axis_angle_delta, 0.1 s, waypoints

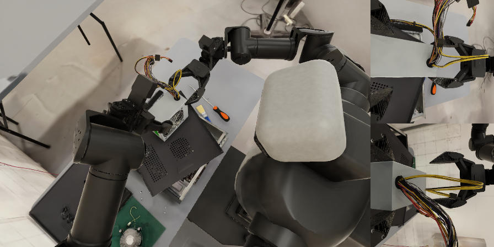R 411 -74 303, 10 97 -20, 99 -11 -3, 82. L 412 20 339, -2 -59 -81, -100 6 -1, 92. Camera 179 203 985, 20 -29 -93, -82 -57 0

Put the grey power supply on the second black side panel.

right position: -0.7 -0.1 -0.4; rotation: -0.23 -0.97 0.00 2.3; gripper: 9.2
left position: 0.4 -0.2 -0.5; rotation: 0.32 0.17 -0.93 3.4
